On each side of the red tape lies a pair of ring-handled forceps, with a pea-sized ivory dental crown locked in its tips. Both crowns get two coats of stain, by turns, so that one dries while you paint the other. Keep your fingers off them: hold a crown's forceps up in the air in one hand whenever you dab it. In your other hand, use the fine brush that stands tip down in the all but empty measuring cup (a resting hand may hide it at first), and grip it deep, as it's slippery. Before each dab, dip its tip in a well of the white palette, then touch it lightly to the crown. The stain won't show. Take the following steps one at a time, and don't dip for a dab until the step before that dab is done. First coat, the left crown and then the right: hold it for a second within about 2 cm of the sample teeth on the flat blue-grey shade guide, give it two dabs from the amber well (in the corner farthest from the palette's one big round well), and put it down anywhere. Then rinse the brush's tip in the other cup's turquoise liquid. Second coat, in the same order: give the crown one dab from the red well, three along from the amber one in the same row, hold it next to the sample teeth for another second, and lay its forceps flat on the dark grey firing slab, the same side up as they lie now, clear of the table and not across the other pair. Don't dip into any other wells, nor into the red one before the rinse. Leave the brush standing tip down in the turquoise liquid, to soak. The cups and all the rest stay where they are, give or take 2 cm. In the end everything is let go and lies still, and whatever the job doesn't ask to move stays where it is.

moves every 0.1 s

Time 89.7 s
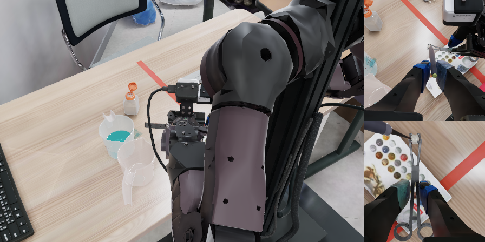C548 R518674400447585507512499599009e600622396 L507645384506560580600500492006e514597291

L499498501
L499498502
L499498502
L500498501
hold
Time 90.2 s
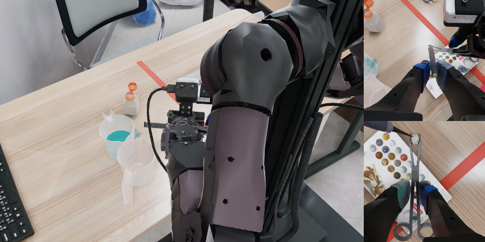C548 R518674400447585507512499599009e600622396 L507645384506559580600501492006e514598291

hold
L500502500
L500504500
L501507498
L501507498
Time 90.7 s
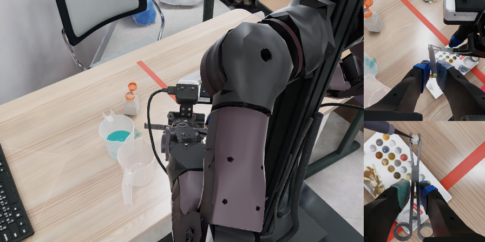C548 R518674400447585507512499599009e600622396 L507646384506559581600501492006e514598291

L501505499
L500502499
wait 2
L499502500
L499503500
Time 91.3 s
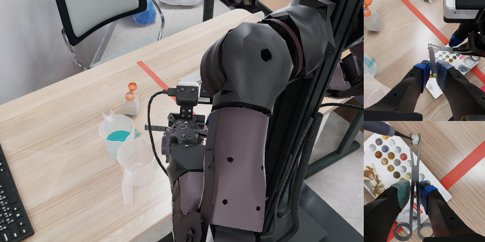C548 R518675400448585507512499599009e600622396 L507647384506559581600501492006e514598292

L499503500
L500502500
L500502499
L500502499
L500502499
L500502499
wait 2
L498498499
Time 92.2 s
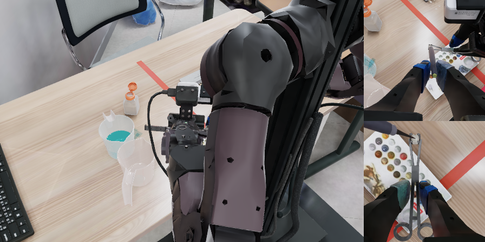C548 R519675400448585507512499599009e600622396 L507647384506558581600500492006e514598292

L497494500
L484488502499498499495
L474483504500496497495
R501500505499502500491 L467482505501495498495
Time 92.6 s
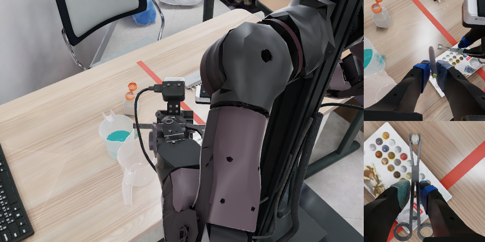C548 R518675400448585507512500599009e600622396 L499644384504560580600497497006e511598292

R503500510499503499491 L465484505501495498495
R503500514500504499492 L466488504500495498495
R506500524500507498492 L467486501499493497495
R508500532499510496492 L467483499499491496495
